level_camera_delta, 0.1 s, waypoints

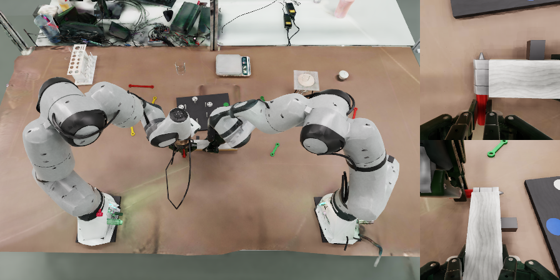R -28 1270 615, -61 79 0, 1 0 100, 45. L -130 1262 573, -1 100 0, 100 1 -1, 14. Camera 1286, 0 89 45, 100 0 0

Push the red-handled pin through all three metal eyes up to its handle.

R498500494500499500459 L502498502500498500525
